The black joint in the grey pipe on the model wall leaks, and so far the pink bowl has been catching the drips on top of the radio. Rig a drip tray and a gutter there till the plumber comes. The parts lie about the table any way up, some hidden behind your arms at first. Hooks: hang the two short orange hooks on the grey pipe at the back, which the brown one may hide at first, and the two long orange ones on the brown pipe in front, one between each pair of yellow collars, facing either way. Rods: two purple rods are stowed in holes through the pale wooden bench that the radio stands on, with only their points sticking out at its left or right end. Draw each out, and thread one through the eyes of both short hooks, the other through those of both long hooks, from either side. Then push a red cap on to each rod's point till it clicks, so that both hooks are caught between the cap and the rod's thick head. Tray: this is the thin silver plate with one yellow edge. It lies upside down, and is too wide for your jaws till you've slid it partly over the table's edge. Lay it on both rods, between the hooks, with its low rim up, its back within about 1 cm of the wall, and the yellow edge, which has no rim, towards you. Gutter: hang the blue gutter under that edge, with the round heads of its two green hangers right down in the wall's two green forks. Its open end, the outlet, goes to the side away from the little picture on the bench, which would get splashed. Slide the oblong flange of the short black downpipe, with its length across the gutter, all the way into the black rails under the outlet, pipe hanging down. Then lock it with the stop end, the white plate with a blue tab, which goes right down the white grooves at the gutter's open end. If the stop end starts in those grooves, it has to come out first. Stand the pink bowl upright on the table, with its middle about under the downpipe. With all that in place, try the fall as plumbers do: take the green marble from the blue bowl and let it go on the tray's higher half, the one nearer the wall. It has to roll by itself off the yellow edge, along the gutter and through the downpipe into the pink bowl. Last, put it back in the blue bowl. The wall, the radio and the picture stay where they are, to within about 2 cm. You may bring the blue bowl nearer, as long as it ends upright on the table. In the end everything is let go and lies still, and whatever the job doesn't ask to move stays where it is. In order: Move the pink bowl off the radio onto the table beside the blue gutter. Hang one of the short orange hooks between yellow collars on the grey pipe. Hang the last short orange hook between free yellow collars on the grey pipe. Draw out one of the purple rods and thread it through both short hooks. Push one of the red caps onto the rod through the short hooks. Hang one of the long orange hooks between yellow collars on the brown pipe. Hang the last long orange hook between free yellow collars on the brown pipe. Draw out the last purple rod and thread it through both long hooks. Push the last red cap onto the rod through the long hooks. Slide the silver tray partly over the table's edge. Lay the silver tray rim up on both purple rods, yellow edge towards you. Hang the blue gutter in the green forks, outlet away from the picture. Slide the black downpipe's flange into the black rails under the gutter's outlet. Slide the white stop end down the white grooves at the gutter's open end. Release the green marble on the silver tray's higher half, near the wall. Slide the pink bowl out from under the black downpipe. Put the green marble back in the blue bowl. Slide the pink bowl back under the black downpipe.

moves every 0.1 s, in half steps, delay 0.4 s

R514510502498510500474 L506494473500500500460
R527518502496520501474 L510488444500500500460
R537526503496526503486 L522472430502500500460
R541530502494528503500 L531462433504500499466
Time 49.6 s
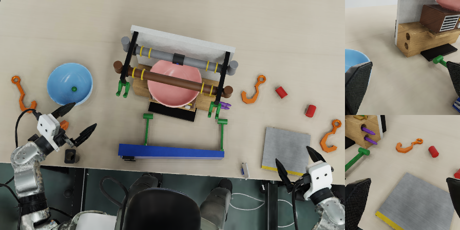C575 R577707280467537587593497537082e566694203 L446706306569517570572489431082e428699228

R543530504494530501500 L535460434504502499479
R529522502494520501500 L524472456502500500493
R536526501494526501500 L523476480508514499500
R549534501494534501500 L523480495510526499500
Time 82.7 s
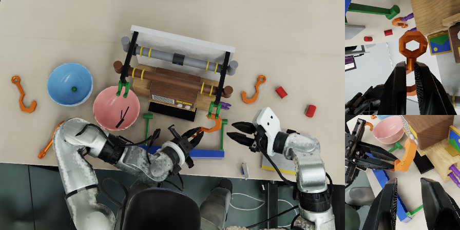C575 R537695292417541538553534578025e577683234 L521707295564546561441478578009e452668283

R500490502484518531500
R500490500487514522500
R498494498494506513500
R497496496497502507500
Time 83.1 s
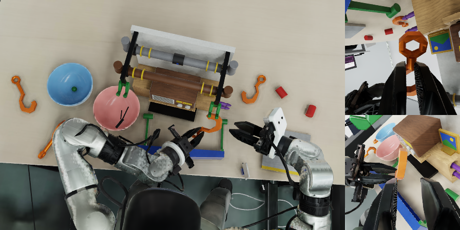C575 R538693294417528548555554564025e576688232 L522706295565545561441479578009e451668283

R495500497
R495498497
R493500497
R493500497
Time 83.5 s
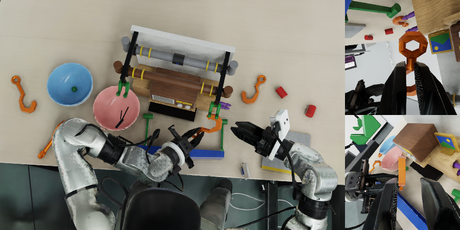C575 R539692294418523552554562557025e575690232 L522706295565545561441479578009e451668283

R495500497
R496500499
hold
hold
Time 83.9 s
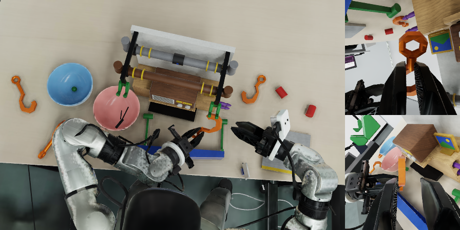C575 R539692294418523552554563557025e575690232 L522706295565545561441479578009e451668283

hold
hold
hold
R485502506
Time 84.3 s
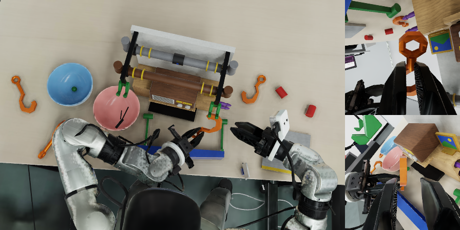C575 R538692294418523552553563557025e575691232 L522706295565545561441479578009e451668283

R473504510498500502500
R473504508
R477506507
R479506509
R479504509
R483504507
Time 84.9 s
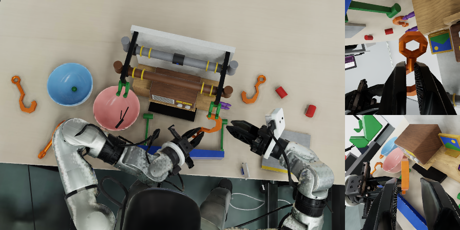C575 R535692295417522552552564557025e574692234 L522706295565545561441479578009e451668283

R485504506
R485504506e501498504
R485504508e501498504
R489502506
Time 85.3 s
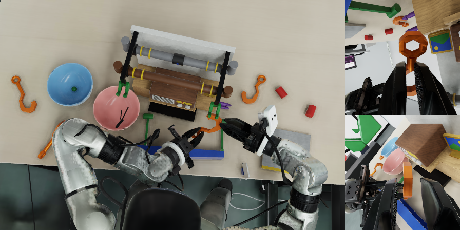C575 R531693297417522552552564557025e572694236 L522706295565545561441479578009e451668283

R494500503
hold
R500498500500500502476
R500498500500500502476
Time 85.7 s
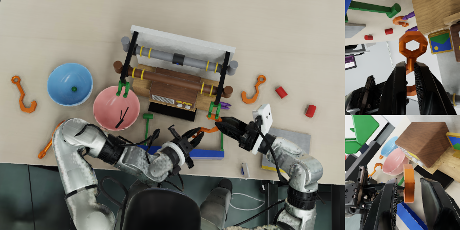C575 R529694298417523551553564556025e572694236 L522706295565545561441479578009e451668283

R498498500500500502490
R498498500500498502492
R498498500500498502492
R498498498500500502492
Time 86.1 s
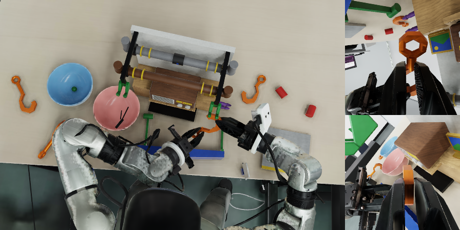C575 R529694298418523552553564556010e572694237 L522706295565545561441479578009e451668283

hold
hold
hold
hold
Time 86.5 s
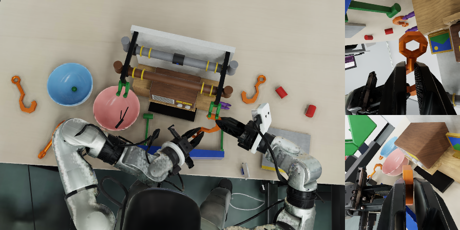C575 R529694298417523552553564556010e572694237 L522706295565545561441479578009e451668283

L500502500500500500516
L500502500500500500516
L500500500500500500511
R507506505
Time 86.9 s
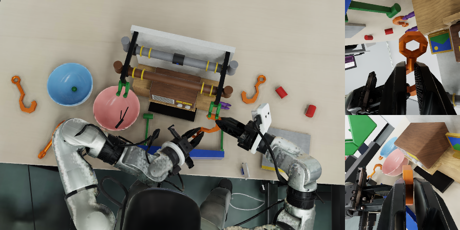C575 R529694298418523552553564556010e572694236 L522706295565545561441479578009e451668283

R507506505
R507504505
R505504503 L491494491
L484490484
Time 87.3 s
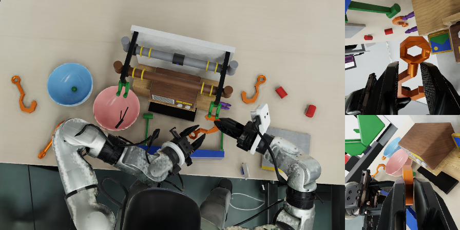C575 R528693297416521551551565557010e572694236 L521707295565545561441479578024e451668283

L481488480
L484490484
L486492488
L486494490
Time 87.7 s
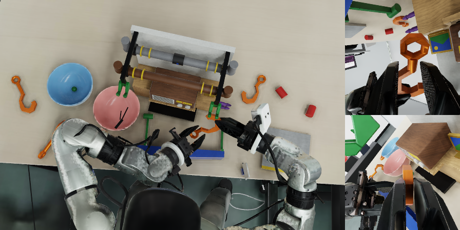C575 R529694298417522552552564556010e572694236 L520706294565545561441479578024e450668283

L486496490
L484496488
L484496488
L489500492
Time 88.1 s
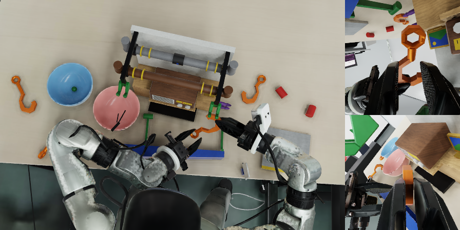C575 R529694298417522552552564556010e572694236 L518704292566544561441479578024e448667282

L493502497
L494504501
L494504501
L496504499
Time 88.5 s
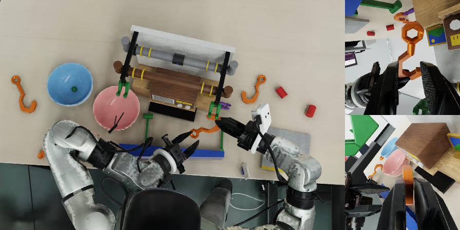C575 R529694298417522552552564556010e572694236 L517702290566544561441480578024e447666281

L496506499
L498504500
L498502500
hold
